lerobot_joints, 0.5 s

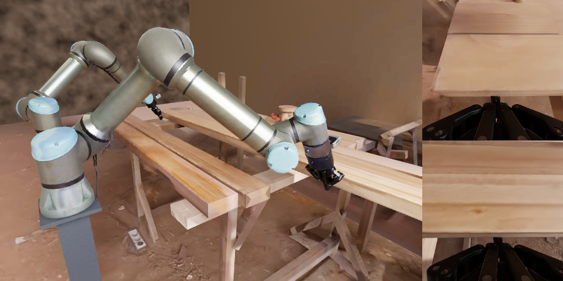R joints 47 -42 79 -150 -73 140, 741 -708 16, 47 -5 -88, 0 -100 5, 1. L joints 110 -39 86 -164 -101 -163, 725 655 -42, 48 -3 -88, 1 -100 4, 1. Camera -16 -1124 463, 52 78 -34, 83 -56 0
{"right_j1.pos": 46.9, "right_j2.pos": -42.0, "right_j3.pos": 78.9, "right_j4.pos": -150.1, "right_j5.pos": -73.0, "right_j6.pos": 140.3, "right_grip.pos": 1, "left_j1.pos": 110.2, "left_j2.pos": -39.0, "left_j3.pos": 85.8, "left_j4.pos": -163.7, "left_j5.pos": -101.3, "left_j6.pos": -162.8, "left_grip.pos": 1}

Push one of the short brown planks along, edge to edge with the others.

{"right_j1.pos": 46.2, "right_j2.pos": -44.2, "right_j3.pos": 81.2, "right_j4.pos": -150.3, "right_j5.pos": -72.6, "right_j6.pos": 139.6, "right_grip.pos": 0, "left_j1.pos": 110.6, "left_j2.pos": -41.2, "left_j3.pos": 88.4, "left_j4.pos": -163.8, "left_j5.pos": -101.5, "left_j6.pos": -162.3, "left_grip.pos": 0}
